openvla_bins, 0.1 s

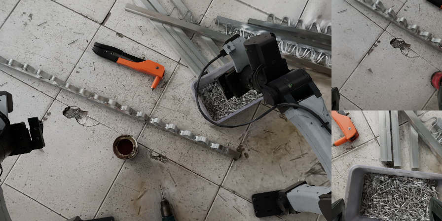R 171 -103 864, -33 -23 92, 81 -57 14, 84. L -338 42 748, -7 -25 97, 99 -16 2, 98. Camera 1049, 0 -21 -98

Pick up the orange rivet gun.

119 126 133 129 126 123 208 128 128 128 128 128 128 255
